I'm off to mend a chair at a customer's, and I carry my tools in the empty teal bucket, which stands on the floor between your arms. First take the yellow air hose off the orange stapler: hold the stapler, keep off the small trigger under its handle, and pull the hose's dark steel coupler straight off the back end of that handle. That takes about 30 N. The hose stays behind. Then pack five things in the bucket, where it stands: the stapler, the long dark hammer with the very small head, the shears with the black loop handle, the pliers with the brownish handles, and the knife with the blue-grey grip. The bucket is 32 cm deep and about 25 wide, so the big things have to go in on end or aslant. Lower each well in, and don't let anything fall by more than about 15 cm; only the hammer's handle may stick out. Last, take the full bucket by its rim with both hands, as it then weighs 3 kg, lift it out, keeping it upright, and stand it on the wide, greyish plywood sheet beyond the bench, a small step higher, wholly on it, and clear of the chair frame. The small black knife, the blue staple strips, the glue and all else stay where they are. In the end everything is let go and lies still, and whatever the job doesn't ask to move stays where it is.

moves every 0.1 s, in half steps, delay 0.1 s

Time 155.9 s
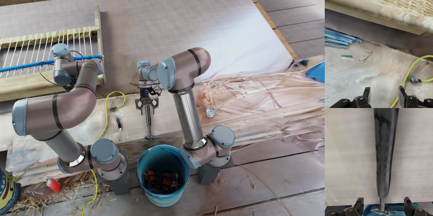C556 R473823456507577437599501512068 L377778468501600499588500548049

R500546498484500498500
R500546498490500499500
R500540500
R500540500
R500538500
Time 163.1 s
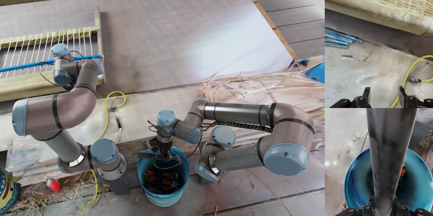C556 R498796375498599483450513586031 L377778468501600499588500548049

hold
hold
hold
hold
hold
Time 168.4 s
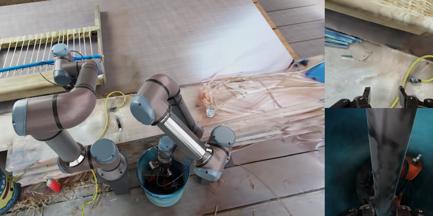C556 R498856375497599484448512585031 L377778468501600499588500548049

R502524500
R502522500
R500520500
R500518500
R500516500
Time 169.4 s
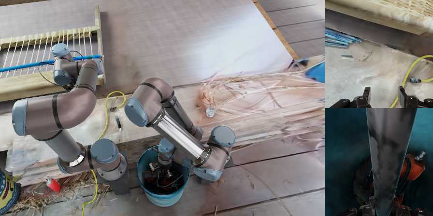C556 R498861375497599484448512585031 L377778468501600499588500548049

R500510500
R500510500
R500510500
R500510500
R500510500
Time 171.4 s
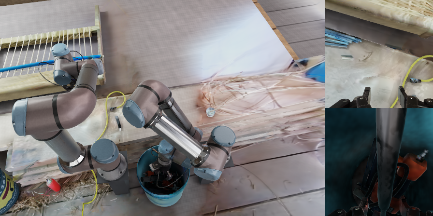C556 R498864375497599484449512585055 L377778468501600499588500548049

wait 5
R501488502
R501476504
R503464505
R502456507
R502454507
R502452507
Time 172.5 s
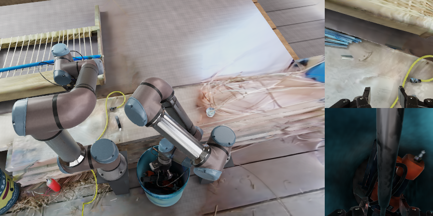C556 R498860375497599484449512585055 L377778468501600499588500548049

R502450509
R502454507
R502454507
R503454505
R503452503
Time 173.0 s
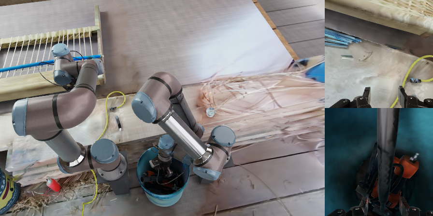C556 R498854376497599484449512585055 L377778468501600499588500548049

R502452500
R502450500
R502450500
R502456500
R502456500
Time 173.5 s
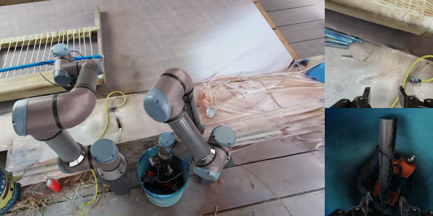C556 R498847376497599484449512585055 L377778468501600499588500548049

R502454500
R502452500
R502452500
R502450500
R502450500
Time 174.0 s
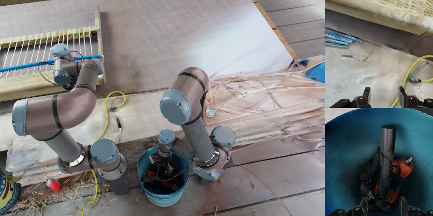C556 R498840376497599484449512585055 L377778468501600499588500548049

R502456500
R502456500
R500456500
R500454500
R500452500
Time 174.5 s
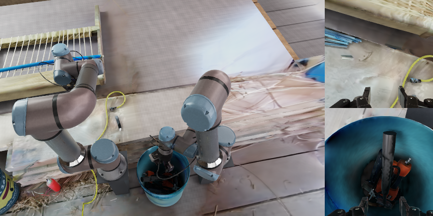C556 R499833376497599484449512585055 L377778468501600499588500548049

R500450500
R500450500
R500454500
R500454500500500500495
R500454500500500500495
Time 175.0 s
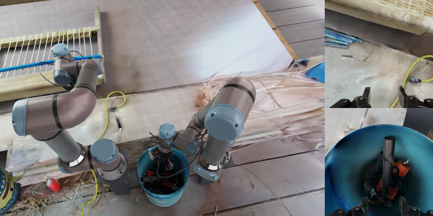C556 R498825376497599484449512585055 L377778468501600499588500548049

R500452500500500500495
R500452500
R500450500
R502450500
R502456500
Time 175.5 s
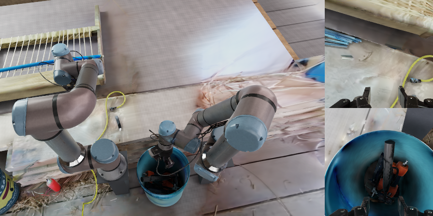C556 R498819376497599484449512585050 L377778468501600499588500548049

R502468500
R500478500
R500488500
R500494502
hold
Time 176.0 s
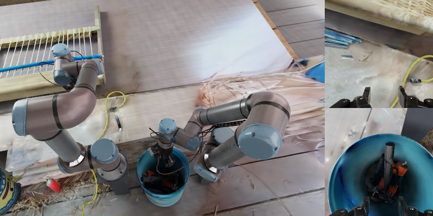C556 R499814376497599484449512585050 L377778468501600499588500548049

hold
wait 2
R501500494
R503504480503500497500
R509508459505502495500
R515514434508502492500
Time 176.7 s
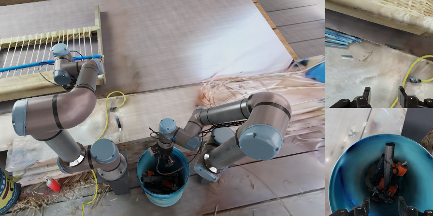C556 R499814375498599485449512585050 L377778468501600499588500548049

R525518411512502493500
R534520393516504494500
R543522381518504494500
R553524373519504497500
R561524375518504501500
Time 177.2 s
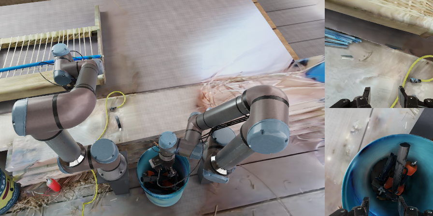C556 R503817361501600492451507587050 L377778468501600499588500548049

R566522381518504503500
R566520395515504506500
R560516412513504505500
R548514436509504506500
R533510459505502503500
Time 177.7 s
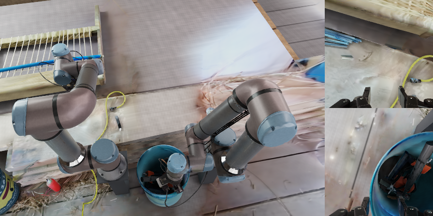C556 R511819346499600500452500588050 L377778468501600499588500548049

R521506476
R512504487
R508502494
R505502497
hold
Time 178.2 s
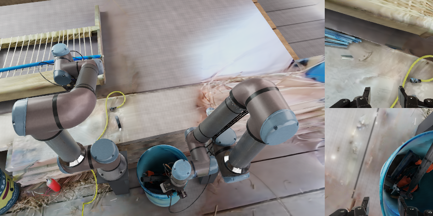C556 R514820342498600501453498588050 L377778468501600499588500548049

L506504501500502500500
L525510508500508500500
L556522516500516500500
L595538523500526498500
L636552527500538498500
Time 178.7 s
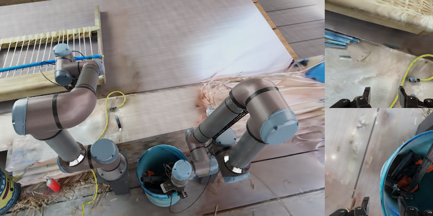C556 R514820342498600502453498588050 L381780470500600500589500545049

L675566525501548496500
L709578515501558496500
L738588499501566494500
L690570493501554496500
L703574474501558494500
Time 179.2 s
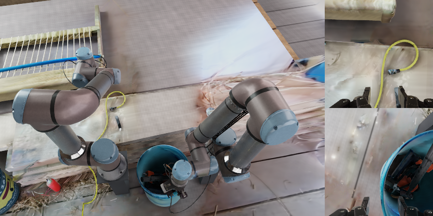C556 R514820342498600502453498588050 L406789473502600500598498522049

L715580452500564494500
L736588425500574494500
L689572433499560496500
L691574407499566496500
L687576383497570495500
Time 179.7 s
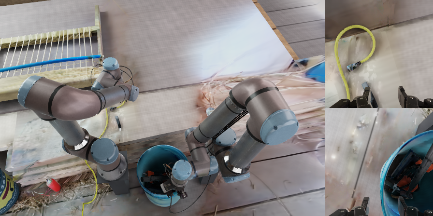C556 R514820342498600502453498588050 L440802465505600499599495486049

L692582355498578493500
L649564379497564495500
L637564362497566495500
L621562350497568495500
L612562331497574495500
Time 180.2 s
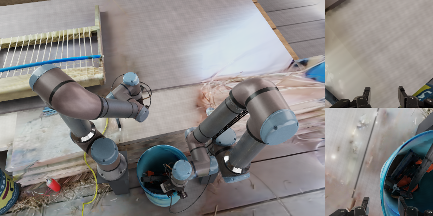C556 R514820342498600502453498588050 L465812446507600495588492453049

L596560320497576495500
L575556321495576495500
L553550334495570497500
L536542352497564497500
L520534375497554497500
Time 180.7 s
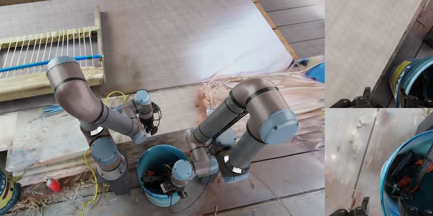C556 R514820342498600502453498588050 L478821420506599491563489423049

L511526400496544499500
L504518429498532500500
L501510455498520500500
L501506473500512500500
L500502485
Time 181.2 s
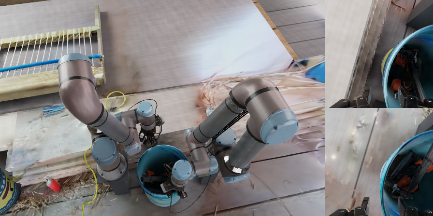C556 R514820342498600502453498588050 L479824409505599489549488413049

L500502494
hold
hold
hold
hold
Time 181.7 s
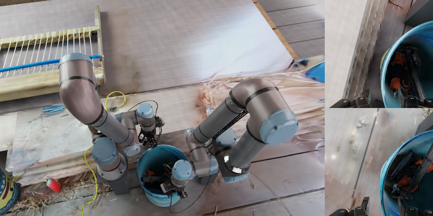C556 R514820342498600502453498588050 L479824407505599489547488412049

R500512500 L500510498
R500524500 L501522496
R500536500 L501532496
R500542500 L501536494
R500544500 L501538494
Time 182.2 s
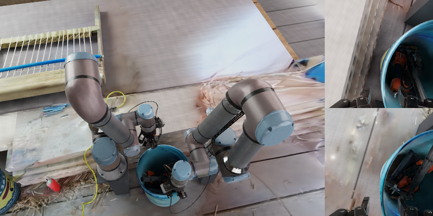C556 R514822342498600501453498588050 L479826407505599489547488412049

R502538500 L501532496
R502536500 L501532496
R502534500 L501530496
R502532500 L501530496
R502530500 L501528496
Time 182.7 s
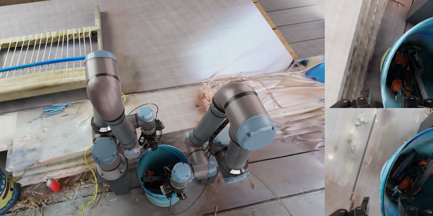C556 R514828342498600501453498588050 L479831406505599489547488412049

R502528500 L501528496
R502526500 L501524496
R502524500 L500522498
R502522500 L500520498
R502520500 L502518499
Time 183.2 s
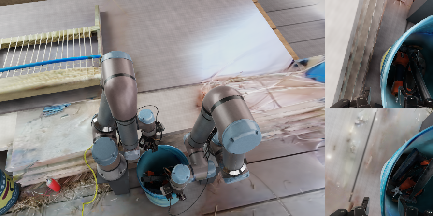C556 R514832342498600501453498588050 L480836406505599489547488412049

R502518500 L502518499
R502516500 L502516499
R502512500 L500512498
R502510500 L500510498
R502510500 L500508500
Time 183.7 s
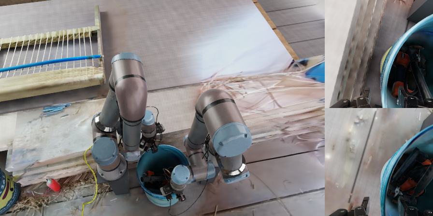C556 R514835342498600501453498588050 L480838405505599489547488412049

R501510502 L500508500
R501510502 L500508500
R501510502 L500508500
R500508500 L500510498
R500508500 L500510498
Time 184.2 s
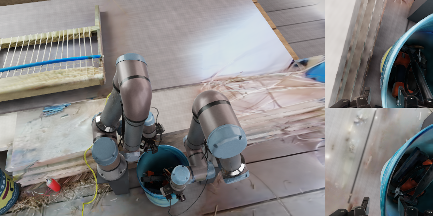C556 R514836342498600501453498588050 L480839405505599489547488412049

R500508500 L500510498
R500508500 L500508500
R500508500 L500506500
R500508500 L502506500
R500508500 L502508500
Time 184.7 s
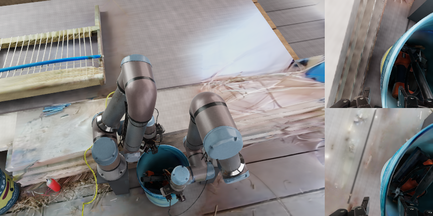C556 R514837342498600502453498588050 L480840405505599489547488412049

R500508500 L502508500
R502506500502500500460 L502506500500498500460
R502504500502500500460 L502504500500498500460
R502504500502500500460 L502502500500500500460
hold
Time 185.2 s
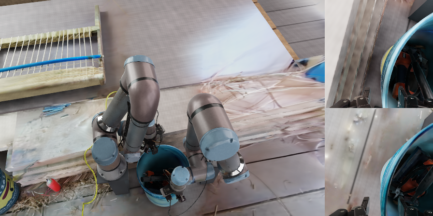C556 R514838342498600502453497588042 L480841405505599489547488413037

R500502500500500500460 L502500500498500500462
R500500500500500500473 L502500500498500500478
R500500498500500500488 L500500500500500500488
R500500498500500500488 L500500500500500500488
R500500498500500500488 L500500500500500500488
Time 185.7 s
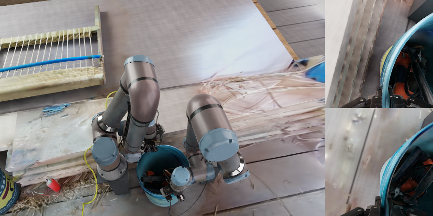C556 R514838342498600503453497588013 L480841405505599488547487412012

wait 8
R500488500 L500488502
R500476500 L500476502
R500466500 L500464502
R500458500 L500456502
R500454502 L499452504502500499490
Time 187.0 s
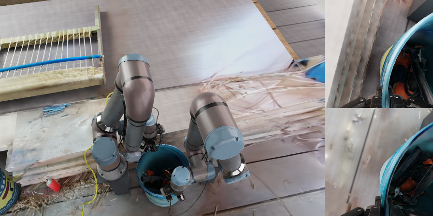C556 R514836342498600503453496588013 L480839405505599488547487412012

R500460502 L500458502
R499460504 L499458506
R499460506 L499458506
R499458506502500499490 L498456508
R498456508 L499452510502498499490
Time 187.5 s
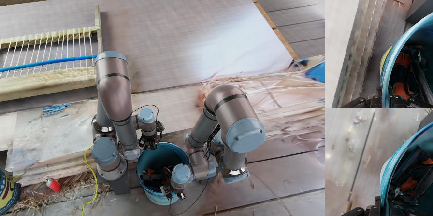C556 R514830343498600503453497588013 L480833405505599489547488412012

R499454510 L499450512
R499454510 L501450513
R498452510 L501450513504500499490
R498454510 L501452513
R498454510 L499450512
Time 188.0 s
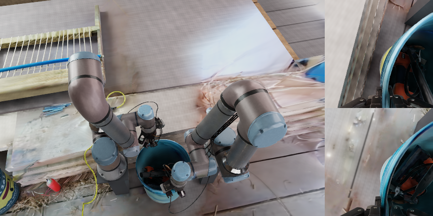C556 R514824344499600504453496588013 L480826407505599490547488412012

R498454510502500500490 L499450512
R497454512 L499450512
R499454512 L501450513
R499454512 L500450515502500499490
R499454512502500500490 L500450515
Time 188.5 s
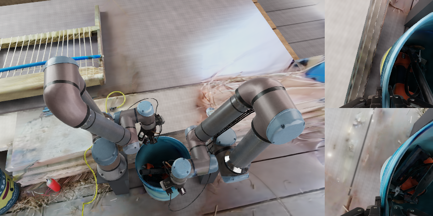C556 R514816346499600505453495588013 L480818409505599491547489412012

R499454512 L501450513
R499454512 L501450513502500499490
R498462510 L499460510
R498462510502500500490 L499460510
R498462510 L499458510502498499490
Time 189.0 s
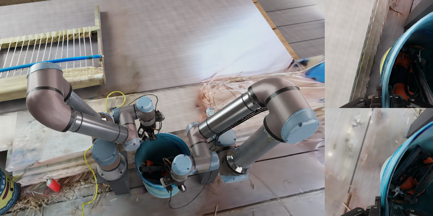C556 R514811347499600506453494588013 L479812410506600492546490412012

R498458510 L501454513
R498456510 L501452513
R497454512502500500490 L501450513502500499490
R497454512 L501450513
R499454512 L501448513
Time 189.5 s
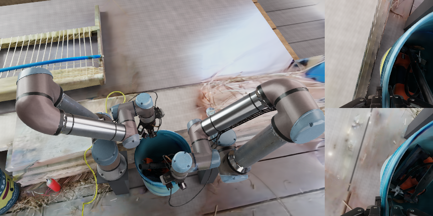C556 R514804349499600507453493588013 L479805412506600493547491412012

R499452512 L501448513504500499490
R498462510502500499490 L501458511
R498460510 L501458511
R498460510 L501458511
R498456510 L501454513
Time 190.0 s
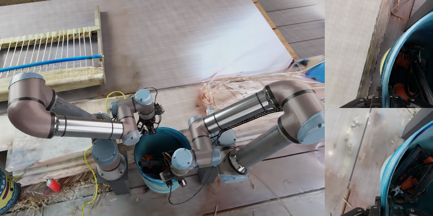C556 R514798350499600508453493588013 L479798413506600494547492412012

R497452512 L501452513
R497450512 L501450513
R497448512 L501450513
R497448512 L501448513
R497448512 L501448513
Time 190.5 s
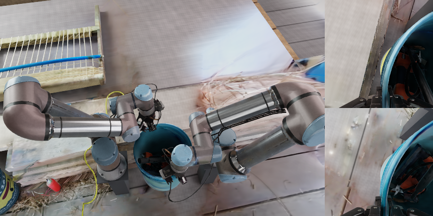C556 R514792352500600508453493588013 L479792415506600494547492412012

R498458510 L501458511
R498458510 L501458511
R498458510 L501458511
R498454510 L501454511
R499452512 L501450513
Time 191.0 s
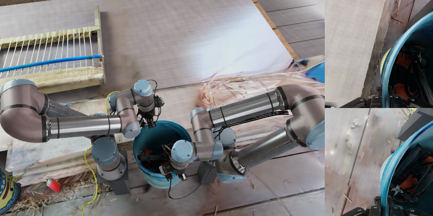C556 R514786353500600508453493588013 L479786416506600494547492412012

R499450512 L501450513
R499448512 L501448513
R499448512 L501448513
R499448512 L501448513
R498458510 L501458511
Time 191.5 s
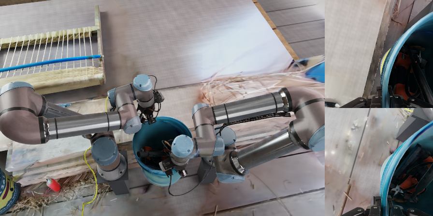C556 R513778355500600508453493588013 L479778418506600494547492412012

R498458510 L501458511
R498458510 L501458511
R498454510 L501454511
R497452512 L501450513
R499450512 L501448513
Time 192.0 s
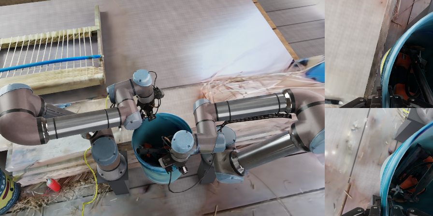C556 R513773356500600508453493588013 L479773420505600494547492412012

R498450514 L501448513
R498448514 L501448513
R498448514 L501448513
R499458510 L501458511
R498462516 L500462516
